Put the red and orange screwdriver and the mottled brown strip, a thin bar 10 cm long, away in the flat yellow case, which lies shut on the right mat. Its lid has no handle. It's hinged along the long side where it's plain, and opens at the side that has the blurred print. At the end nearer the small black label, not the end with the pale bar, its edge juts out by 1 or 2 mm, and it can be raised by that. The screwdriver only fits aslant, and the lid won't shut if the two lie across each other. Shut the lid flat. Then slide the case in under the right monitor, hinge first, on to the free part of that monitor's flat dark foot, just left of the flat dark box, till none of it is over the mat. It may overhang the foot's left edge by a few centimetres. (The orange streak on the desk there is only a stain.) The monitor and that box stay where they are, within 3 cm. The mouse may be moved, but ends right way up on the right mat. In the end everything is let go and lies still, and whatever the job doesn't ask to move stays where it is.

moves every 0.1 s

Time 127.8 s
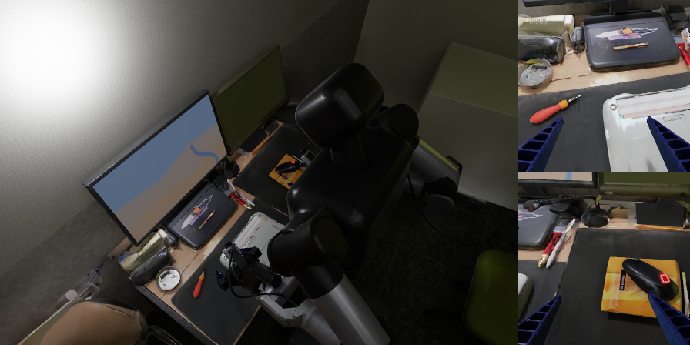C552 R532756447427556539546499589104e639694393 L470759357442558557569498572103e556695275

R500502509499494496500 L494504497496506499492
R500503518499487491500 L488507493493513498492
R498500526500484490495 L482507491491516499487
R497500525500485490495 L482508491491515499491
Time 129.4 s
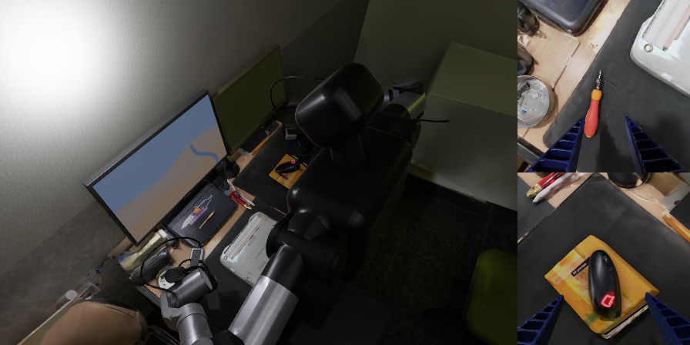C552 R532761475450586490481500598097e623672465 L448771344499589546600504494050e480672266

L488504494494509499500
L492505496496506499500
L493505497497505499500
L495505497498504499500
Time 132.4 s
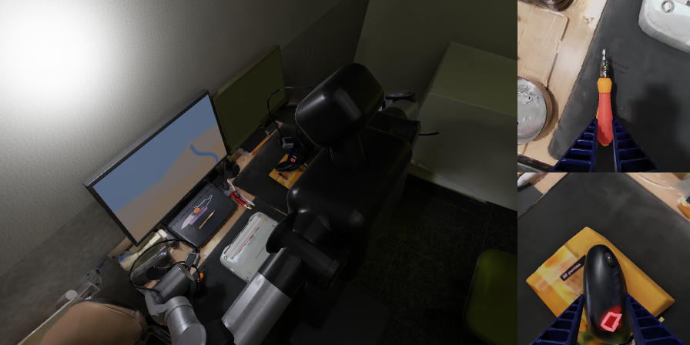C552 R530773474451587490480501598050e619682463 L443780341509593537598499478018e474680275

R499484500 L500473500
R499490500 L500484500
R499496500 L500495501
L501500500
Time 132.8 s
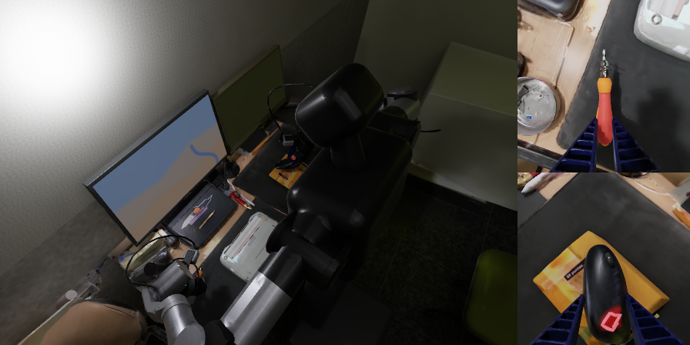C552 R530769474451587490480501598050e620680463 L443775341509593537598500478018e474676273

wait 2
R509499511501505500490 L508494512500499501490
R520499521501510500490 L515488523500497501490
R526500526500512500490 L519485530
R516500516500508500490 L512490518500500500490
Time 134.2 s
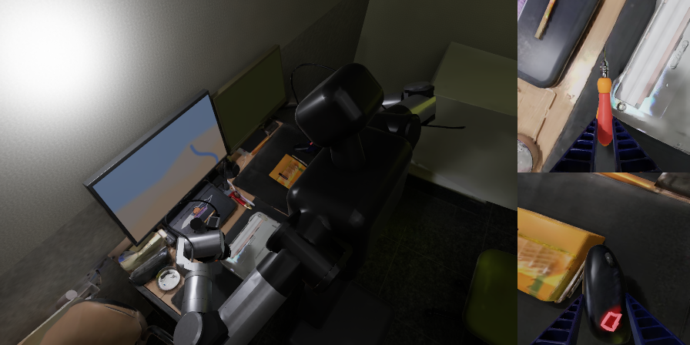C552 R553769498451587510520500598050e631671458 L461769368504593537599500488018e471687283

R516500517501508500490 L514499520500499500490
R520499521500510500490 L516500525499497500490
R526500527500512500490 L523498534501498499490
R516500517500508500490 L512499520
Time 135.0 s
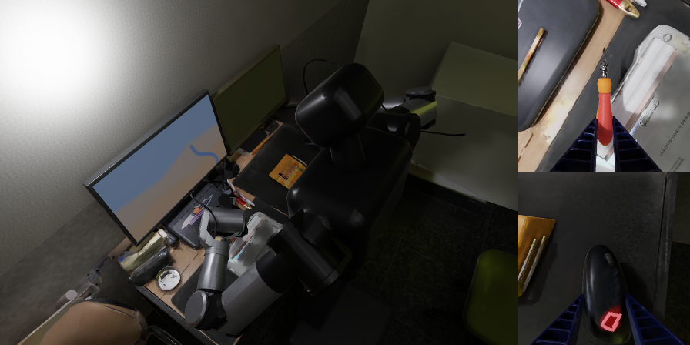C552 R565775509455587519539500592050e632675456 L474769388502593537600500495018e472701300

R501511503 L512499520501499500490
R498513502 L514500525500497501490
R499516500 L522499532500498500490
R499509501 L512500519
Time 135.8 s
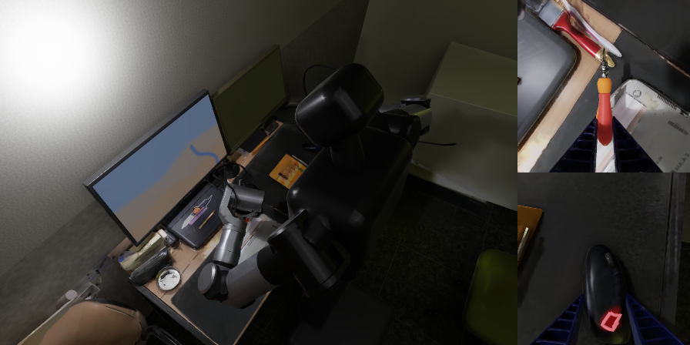C552 R565782510454587520540500592050e629682455 L486769407500593538600500501018e476709321

R499502500500500500521 L512500519500498500490
R500502498500500500521 L514501525500497500490
R500502499500500500518 L521499532500498500490
L511500518
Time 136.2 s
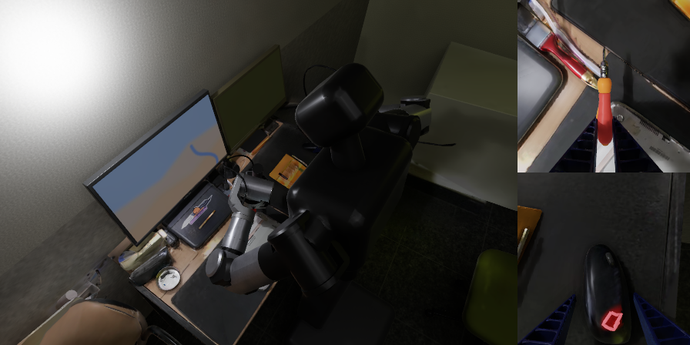C552 R565783510454587520540500592069e629682455 L493769417499593537600500505018e480711331

R500501499500500500507 L511503519500498500490
R499501499500500500507 L514507524500496500490
L521507530
L511505518500498500490
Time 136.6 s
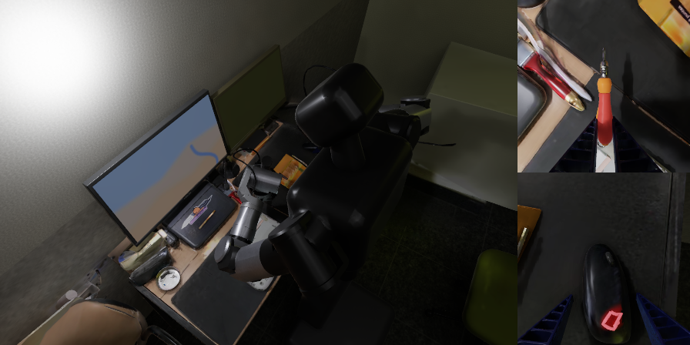C552 R565783510454587520540500592076e629682455 L499771427498593537600499508018e485711341

R499500499 L509511516
R499499499 L511519521500498501490
R500498499 L517522524500497500490e510494526
L509514514e500491518
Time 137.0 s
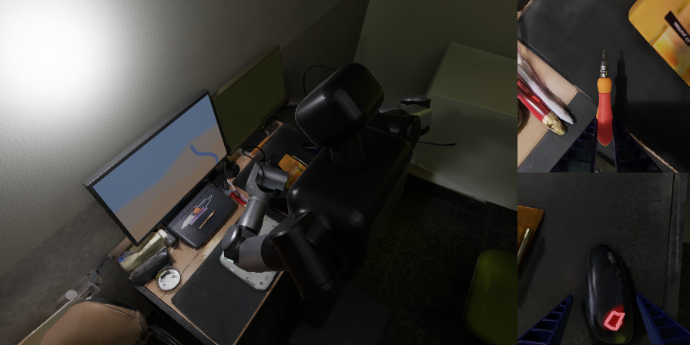C552 R565782510454587520540500592076e630681455 L504777434497593537599499512018e489711348

R501484501 L500510504
R500470501 L499511501
R499470501 L499511500
R498481497500495498500 L500512500e495495503
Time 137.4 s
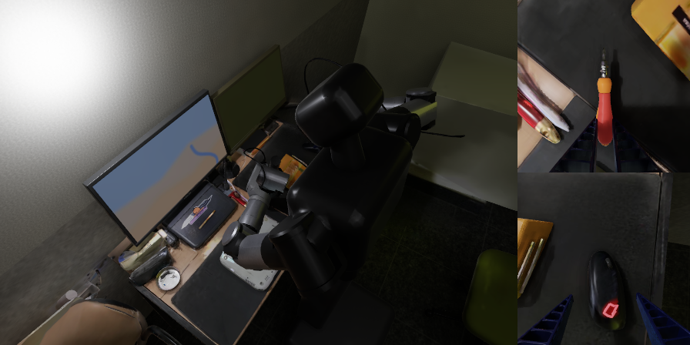C552 R565773510454587519539500592076e632674456 L504782435496593537599499512018e489710349

R497486495500490495500 L500515500e494495503
R494491496501486494500 L497510499500501501514
R491496496501484493500 L498503499500500501513
R492500495500484493496 L499485501500500500510
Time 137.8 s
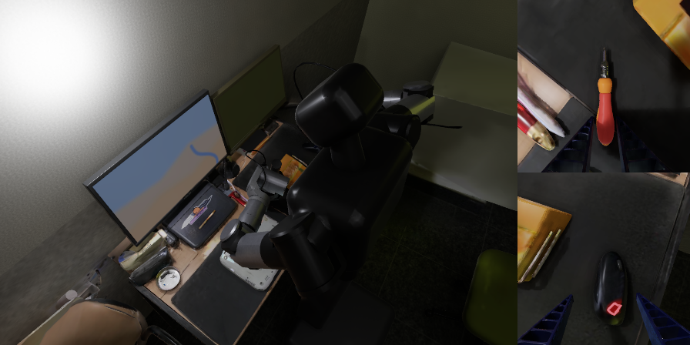C552 R563770508459591511519496598075e629671460 L504784435496593537599500511029e487708350

R492500496501484493500 L501470501501501500500e485488503
R495500498500490495500 L500474503e485488503
R495500498500489495500 L507488504506507500494
R494500496501485493500 L514495505511512498494
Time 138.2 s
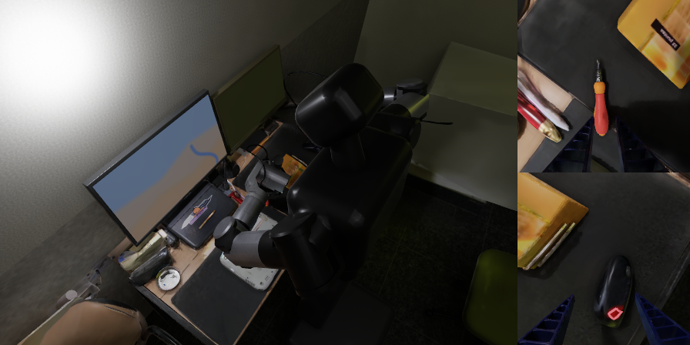C552 R561771506466594504499495600073e624672463 L507776437500590543600498504026e483706349

R492499496501483493494 L518497505513514497490
R491499496500483493494 L518498504513514497493
R492500496501484492493 L518499505513515496490
R491500495501484493500 L516500504513514497493
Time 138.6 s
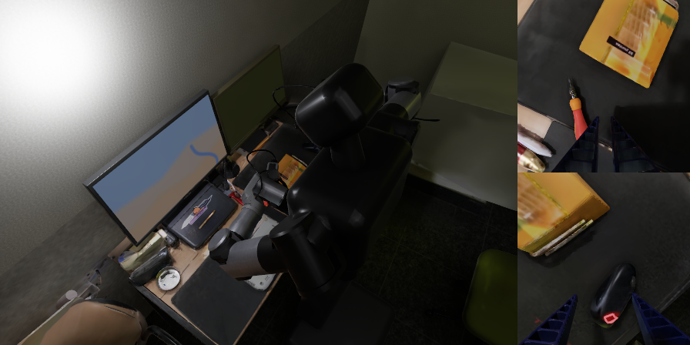C552 R558770504477597499475495597065e618673467 L514775439515580559598495482014e480708341

R491500494500483493495 L515502504513513497493
R491500495500483493500 L516503503512514497500
R493500497500490496500 L507504500506508498500
R494501497500492496500 L505503501506506499500
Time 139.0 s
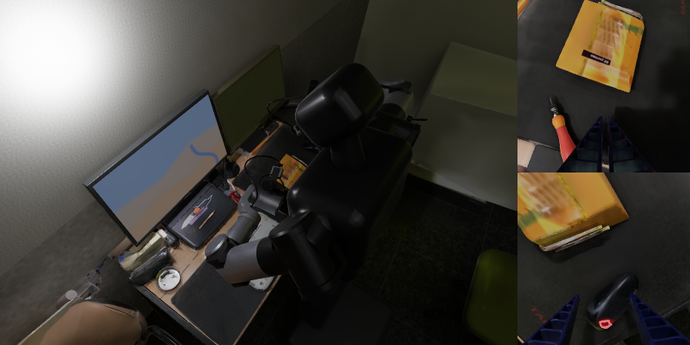C552 R555770502486599495456498590062e613675470 L520775441528570566594495466008e478708336

R496501497501490495500 L508501504509509499500
R494500496500489496500 L507504501508508498500
R496500498500494498500 L501504500504504499500
R498500500e496495503 L501503500503504500491
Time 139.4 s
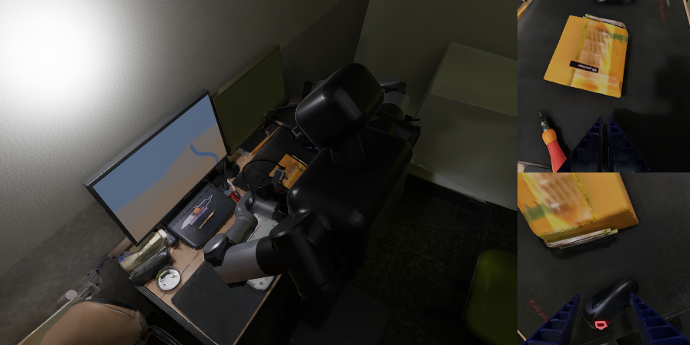C552 R554770501491599494447500585062e609676471 L523776442536563569590497456004e476706336

Re498493503 L503501502504505500491
L503502502504505500500
L503502501504505499500
L502502501505505499500
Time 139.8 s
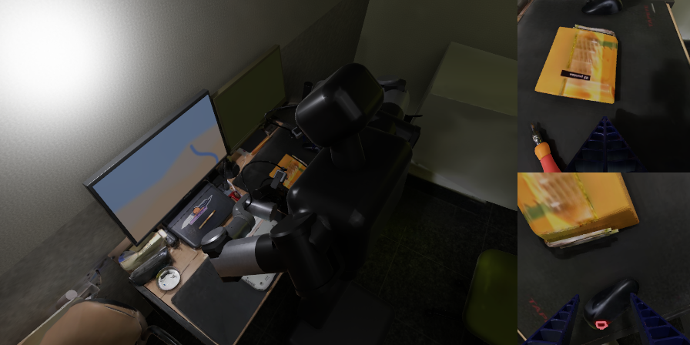C552 R554771501491599495447500584062e609674471 L526776442542557570586498449000e474703339

L500503501504503500500
L499503500
hold
hold
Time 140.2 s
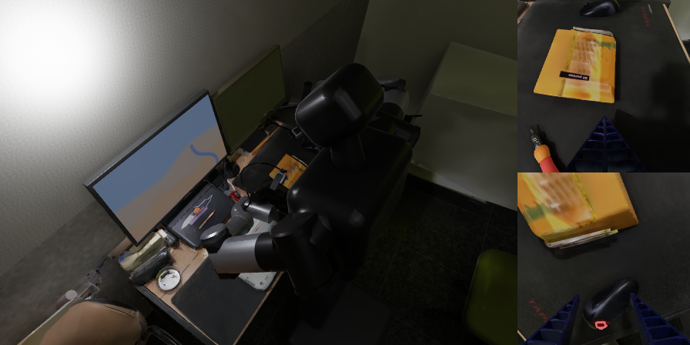C552 R554770502491599495446500584062e609674471 L525777443543556571585500448000e474702341

hold
L501507505
L502514509
L502515510
L502514510
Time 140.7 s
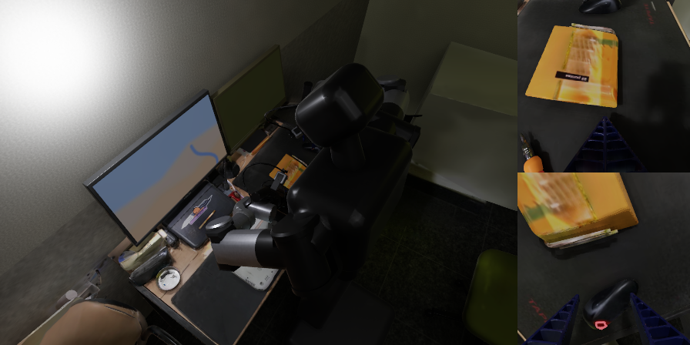C552 R554770502491599495446500584062e609674471 L527781446544555571585499448000e476701347

L504508511
L505503510
L503497507
L501494504
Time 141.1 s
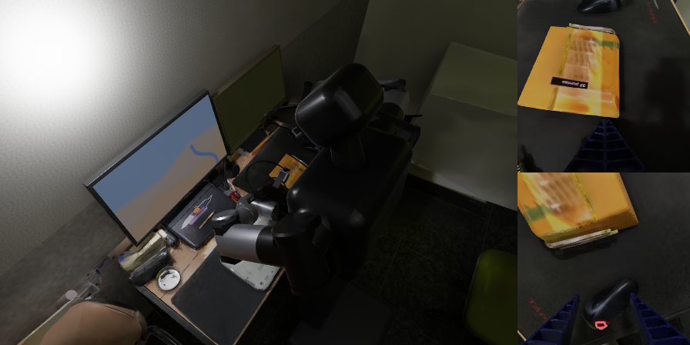C552 R554770502491599495446500584062e609674471 L529782449543556571585500448000e478701351

L501491503
L501490503
L501489503
L501488504
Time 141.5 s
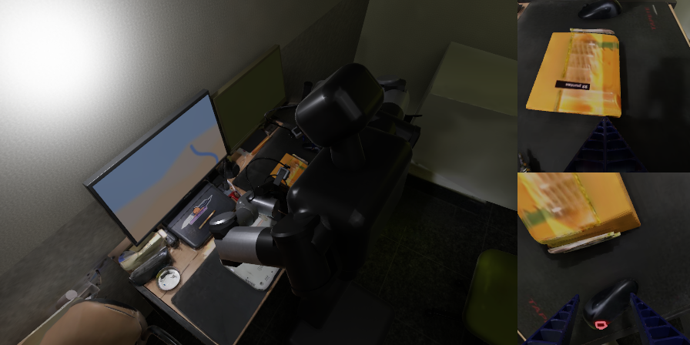C552 R554770502491599495446500584062e609674471 L529779450543556571585500448000e478701350

L501486505
L500485506
L499483507
L498481508
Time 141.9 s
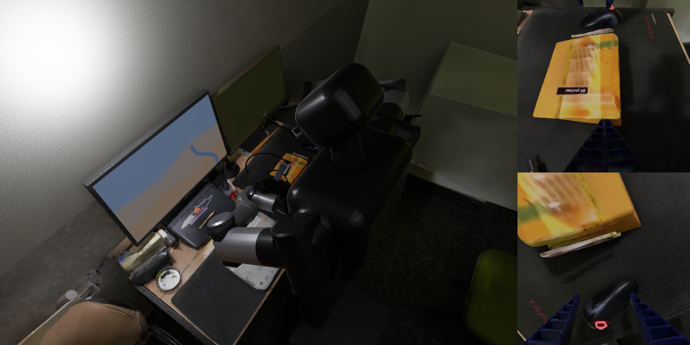C552 R554770502491599495446500584062e609674471 L529773452543556571585500448000e476700349

L497477511
L495475513
L490473516
L486472518
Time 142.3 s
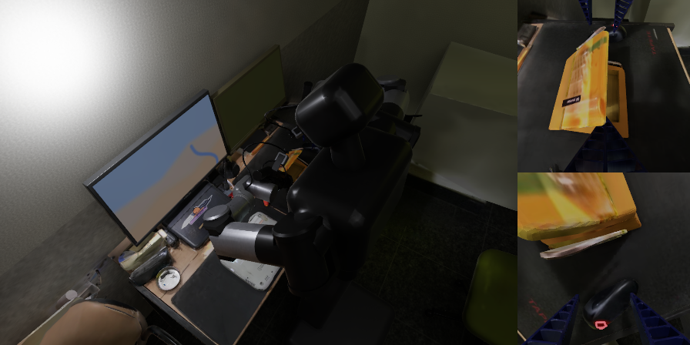C552 R554770502491599495446500584062e609674471 L527764457544556571585499448000e474695353

L479475520
L474479520
L471486519
L475491517
